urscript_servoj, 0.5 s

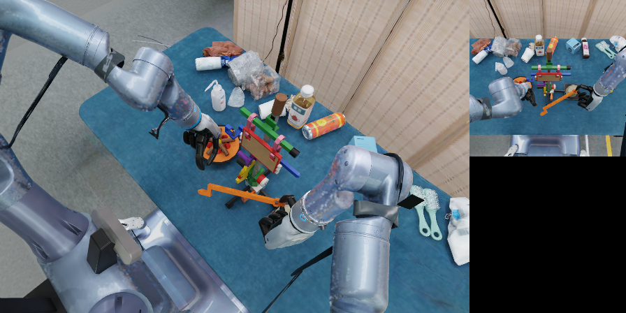R joints 70 -64 62 -63 111 102 -24, 393 -155 246, 60 57 -56, -42 -37 -83, 9, tips -6 98 108, -21 112 139, -24 79 88, -41 80 80, -57 82 66. L joints -118 -51 -4 -90 -125 53 92, 328 42 242, -43 -59 -68, 70 25 -66, 30, tips 1 96 122, 19 122 149, 19 78 80, 37 82 73, 54 83 64. Camera 181 -221 850, 32 34 -89, 73 -68 0
servoj([1.2290, -1.1215, 1.0792, -1.1010, 1.9445, 1.7813, -0.4268]) # right
rq_move(230) # right
set_thumb([-0.006, 0.098, 0.108]) # right
set_index([-0.021, 0.112, 0.139]) # right
set_middle([-0.024, 0.079, 0.088]) # right
set_ring([-0.041, 0.080, 0.080]) # right
set_little([-0.057, 0.082, 0.066]) # right
servoj([-2.0554, -0.8942, -0.0633, -1.5721, -2.1874, 0.9263, 1.6143]) # left
rq_move(175) # left
set_thumb([0.001, 0.096, 0.122]) # left
set_index([0.019, 0.122, 0.149]) # left
set_middle([0.019, 0.078, 0.080]) # left
set_ring([0.037, 0.082, 0.073]) # left
set_little([0.054, 0.083, 0.064]) # left

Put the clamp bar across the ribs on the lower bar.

rq_move(255) # right
set_ring([-0.041, 0.080, 0.079]) # right
set_little([-0.057, 0.083, 0.066]) # right
servoj([-2.0765, -0.9450, -0.0868, -1.5446, -2.2141, 0.9487, 1.5496]) # left
rq_move(181) # left
